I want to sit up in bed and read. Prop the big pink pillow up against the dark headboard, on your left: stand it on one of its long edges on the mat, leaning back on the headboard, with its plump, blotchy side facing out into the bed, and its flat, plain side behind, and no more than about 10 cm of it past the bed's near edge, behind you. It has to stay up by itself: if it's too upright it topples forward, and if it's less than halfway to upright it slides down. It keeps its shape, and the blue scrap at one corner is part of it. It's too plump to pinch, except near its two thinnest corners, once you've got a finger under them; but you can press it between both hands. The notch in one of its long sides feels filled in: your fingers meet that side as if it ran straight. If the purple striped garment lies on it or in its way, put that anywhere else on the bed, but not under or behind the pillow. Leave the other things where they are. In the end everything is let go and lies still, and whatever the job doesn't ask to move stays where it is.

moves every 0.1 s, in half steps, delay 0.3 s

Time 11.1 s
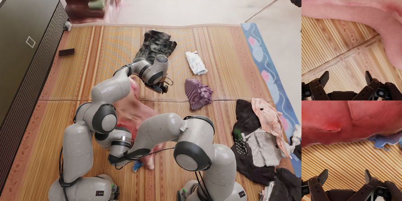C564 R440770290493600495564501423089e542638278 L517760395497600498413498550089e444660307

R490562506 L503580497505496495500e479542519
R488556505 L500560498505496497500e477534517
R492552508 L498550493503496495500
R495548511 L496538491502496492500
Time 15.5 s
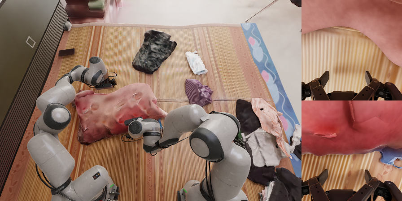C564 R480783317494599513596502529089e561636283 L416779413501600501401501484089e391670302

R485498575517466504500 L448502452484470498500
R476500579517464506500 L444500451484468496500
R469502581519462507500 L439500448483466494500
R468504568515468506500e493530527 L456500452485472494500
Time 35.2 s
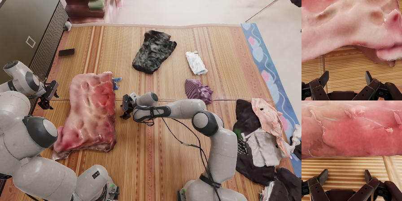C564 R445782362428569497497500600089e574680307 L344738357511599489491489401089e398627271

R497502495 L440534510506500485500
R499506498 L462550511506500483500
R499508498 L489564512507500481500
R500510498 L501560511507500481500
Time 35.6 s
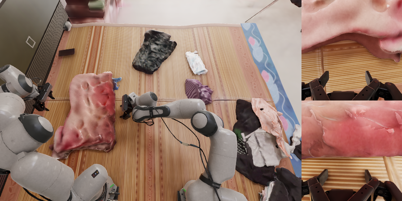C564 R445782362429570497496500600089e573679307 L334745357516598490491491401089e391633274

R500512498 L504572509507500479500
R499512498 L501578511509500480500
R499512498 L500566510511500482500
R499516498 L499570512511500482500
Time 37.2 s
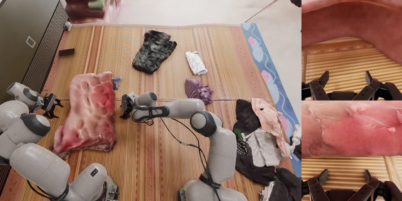C564 R445782362430571497496500600089e572679307 L336778357539592491487495401089e375655282

R499528496 L493510511508496494500
R499528496 L494502509508496494500
R499528496 L492498508509498496500
R499528496 L492494508507498496500
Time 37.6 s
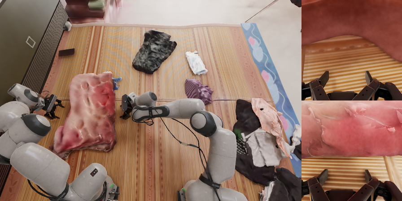C564 R445782362430571497496500600089e572679307 L336781357540591491487496401089e374657283

R499528496 L492494508507498496500
R499528496 L492494506507496496500
R499528496 L495496505507498496500
R499528496 L496500501
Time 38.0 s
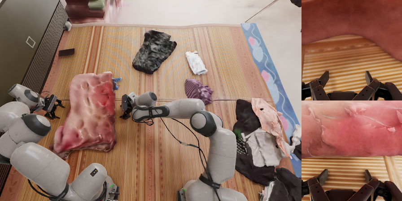C564 R445782362430571497496500600089e572679307 L336782358541591492487497401089e374658283

R499528496
R499528496
R499528496 L501500504
R499528496 L501500504
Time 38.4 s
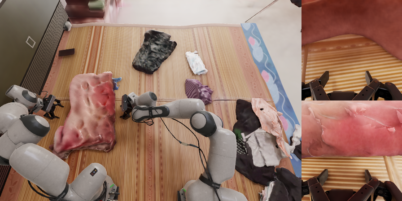C564 R445782362430571497496500600089e572679307 L334781358543590495488500401089e373658282

R499528496
R499528496
R499528496
R499528496
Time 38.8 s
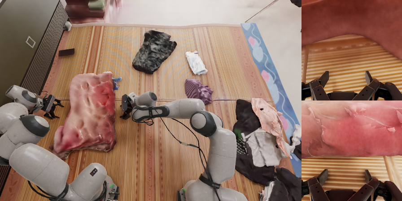C564 R445782362430571497496500600089e572679307 L335781359543590495488501401089e373658282

R497508495500502500500 L513504505
R495494497 L524504510498502501500
R495486497500504500500 L528506513
R484486496 L533504508
R478486497 L533504500
R474488498 L530502495
R479490501 L523500491
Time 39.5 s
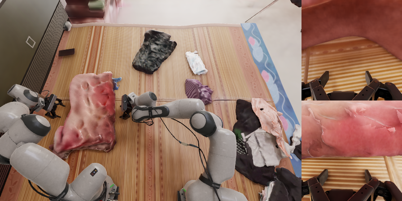C564 R445782362430571497496501600089e572679307 L337781360543590494486500401089e374659283

R481492503 L521496489
R482492506 L523494489
R482492506 L530492487
R478492505 L534490486
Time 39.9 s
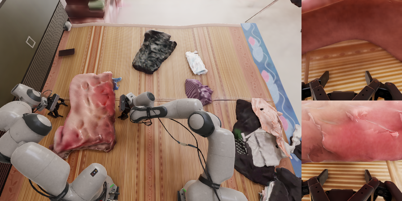C564 R442781360430571496496501600089e569678306 L340783361543590494485500401089e374659284

R476492504 L538492487
R478492505 L538492487
R479492503 L538492487
R479492503 L538492487
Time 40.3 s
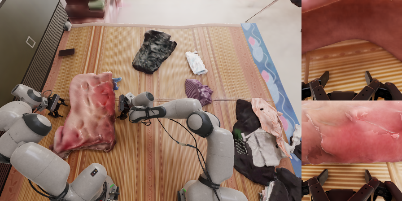C564 R441782361431572497497501600089e568678306 L340783361542591495485501401089e375658284

R479492501 L536492486
R481492501 L536494486
R482492498 L536496486
R481492495 L534496488
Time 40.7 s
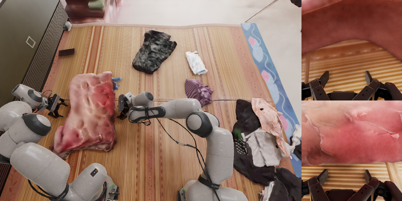C564 R440782361431572497497501600089e567678306 L341782361541591495486501401089e375656283

R481494495 L533498490
R481494495 L533498490
R481494495 L533498490
R481492495 L532498489
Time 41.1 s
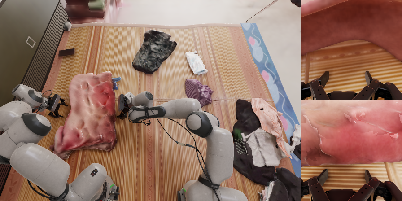C564 R440781362431572498497501600089e567678306 L341782361540591496487501401089e376655283

R481492495 L532498489
R481494495 L532498489
R481494495 L532498489
R481492495 L532498489
R481492495 L532498489
R481494495 L532498489
R468492496 L546498489
R456492495 L559498486
R444490494 L572498483497500495500
R432490493 L587498483496500493500
R435488490500500506500 L587486481493502494500
R439488489500500508500 L589474481491502494500
R442488485498500510500 L594452480491502496500
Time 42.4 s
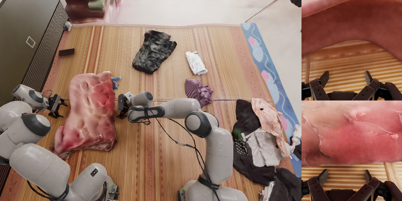C564 R440781362431573498498500600089e566677306 L341782361538592497487502401089e376653282

R444488484497500512500 L596430481488502499500
R445488482497500514500 L602406480487502503500
R447486481496498516500 L606394481486502507500
R446488478496498516500 L604414479485502502500
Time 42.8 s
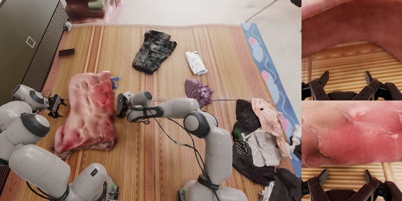C564 R439781364432573499498499600089e565677306 L340779361534594499488503401089e379649281

R446486476498498516500 L609418476484502504500
R445486474498498518500 L612422472484502504500
R445486472498498518500 L610432472484502504500
R445486472497498520500 L616428473484502504500
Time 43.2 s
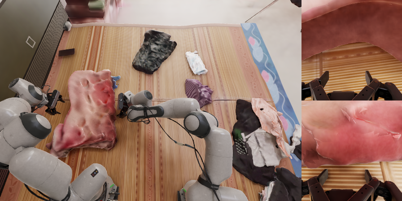C564 R440781364432573499499499600089e565677306 L342765362526596499488502401089e385640278

R446484470497496520500 L620424472486500507500
R444484469497496522500 L618434472484500504500
R444484469499496522500 L625432471484500506500
R444482469499496522500 L627434470484500506500
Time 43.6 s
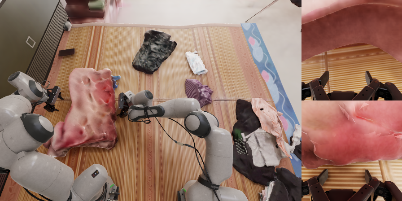C564 R441781365432573500499500600089e566677306 L346752362517598498488500401089e394631273

R442480469499498522500 L625444471484500504500
R446480468499498522500 L629444470484498504500
R448478468498498524500 L631444471484498506500
R448476468498498524500 L627454472484498506500
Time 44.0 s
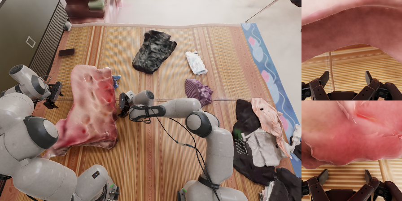C564 R442782365431572499499500600089e567678306 L351740362509600498489499401089e401625269

R452474469498498524500 L630454473484498506500
R456472470500498525500 L632456475484498508500
R458472471499498522500 L626466476484498506500
R464472470499498522500 L628468476486498507500
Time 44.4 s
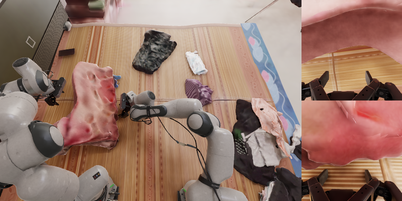C564 R443782365430571499499500600089e569680307 L358728362501600497490497401089e409620264

R468472471499498522500 L629470479485498509500
R468472471499498522500 L623478479486498507500
R472472472499498522500 L625480480485498509500
R476472473499500520500 L627480480487498511500
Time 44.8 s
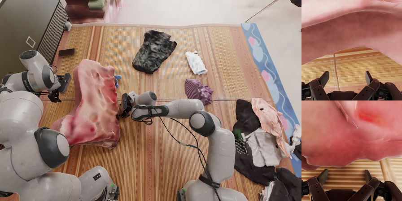C564 R444782365428569499498500600089e572681307 L367717362493600495491495401089e417616258

R477472476497500520500 L618488482487498509500
R484472475497500520500 L620490483487496511500
R487472476497500520500 L622492483487496511500
R489472477497500520500 L613498485487496511500
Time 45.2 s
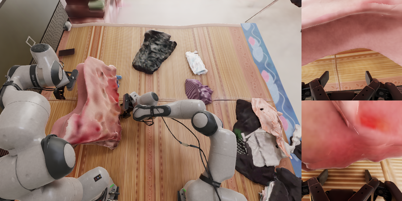C564 R445782364426567499498500600089e575683307 L378707362485599494492493401089e423614253

R495474480497500520500 L614498487489496512500
R499474481498500518500 L616498490489498512500
R499474481498500518500 L609504492489498510500
R502474482498500518500 L613504495489498510500
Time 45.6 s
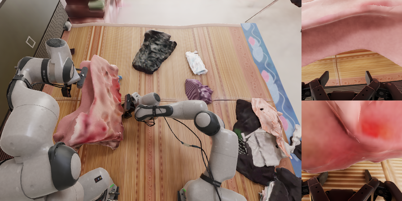C564 R447782364424565498498500600089e578684307 L389700361476597493494491401089e428613249

R506474485498500518500 L612506497487496509500
R508474485496500516500 L604510497487496509500
R512474486496502516500 L607512500489496503500
R516474487497502514500 L611514503490494500500
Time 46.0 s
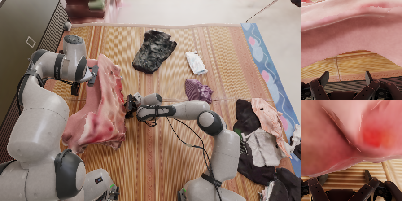C564 R449782363422563498497499600089e582685307 L402693361468594492495490401089e431613247

R515474489495502511500 L600520504488494497500
R517474490497502512500 L600522504489494495500
R516474492495502511500 L593526507489494495500
R516474492495502511500 L586528509489494493500
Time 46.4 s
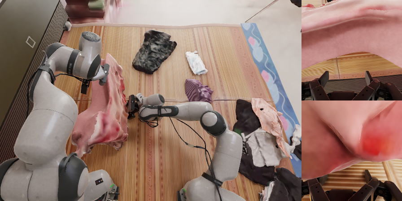C564 R452782363421561498497499600089e585687307 L415688360464593491497489401089e434613247

R512474493495502511500 L567532511489494493500
R510474492496502509500 L559534511489496493500
R508474492496502509500 L551534511489496493500
R508474492496502509500 L549534510489494493500
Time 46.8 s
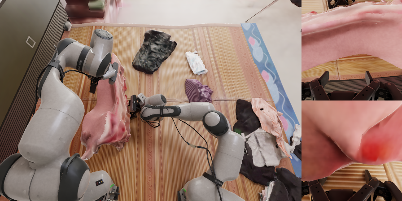C564 R455782363421561498496498600089e588687306 L426686360463592490499489401089e434613248

R510474492496502509500 L545536509489494493500
R510474492496502509500 L541536510489496493500
R508474492496502509500 L537536509491496494500
R508474492496502509500 L535536509491496494500
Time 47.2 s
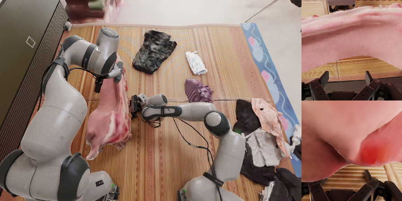C564 R456782363420561498497499600089e589687306 L431685360463592489500488401089e434613250

R508474492496502507500 L535534509491496494500
R508474494496502507500 L531534510491496494500
R506474493496502507500 L525536508491496494500
R506474493496502507500 L518536509491496494500
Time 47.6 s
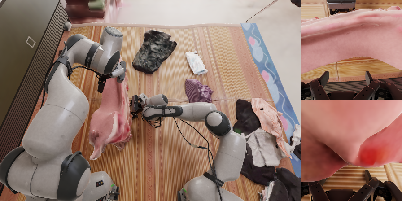C564 R457782363420560498497499600089e590687306 L435684360463592489500488401089e434614251

R506474493496502507500 L516536508491496494500
R506474493496502507500 L515536508491496494500
R504476493498500508500 L515536508491496494500
R498476493498500508500 L513536507491496494500
